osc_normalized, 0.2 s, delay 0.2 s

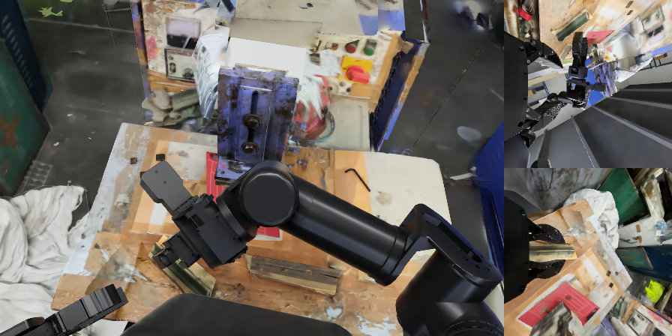R 390 160 69, 27 39 -88, 83 -56 0, 39. L 235 184 214, 64 -76 11, -33 -14 93, 81. Camera 3 1 855, 61 4 -79, 15 -99 6

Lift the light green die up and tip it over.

[0.033, -0.177, 0.005, -0.003, -0.004, -0.121, 0.23, 0.000, 0.000, 0.000, 0.000, 0.000, 0.000, -0.56]
